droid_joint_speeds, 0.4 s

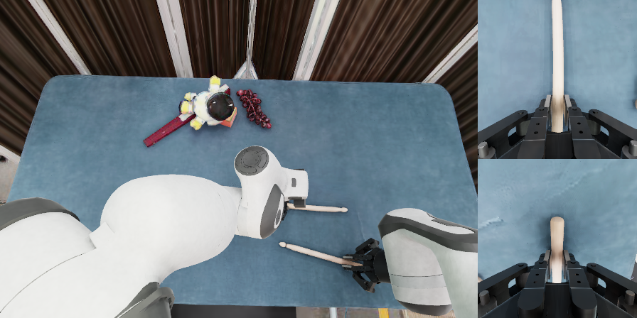R joints 23 4 -42 -164 61 148 -21, 291 -315 26, 8 42 -91, -98 20 0, 14. L joints -21 30 -19 -127 -29 165 37, 441 -136 28, -1 -35 -94, -100 2 0, 14. Camera 227 -4 870, 38 1 -93, 7 -100 2

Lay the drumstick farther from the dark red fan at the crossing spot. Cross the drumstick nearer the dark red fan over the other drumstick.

[-0.01, -0.32, -0.07, -0.11, -0.45, 0.09, 0.37, 1.00, 0.00, -0.18, 0.02, -0.06, 0.01, -0.11, -0.06, 1.00]
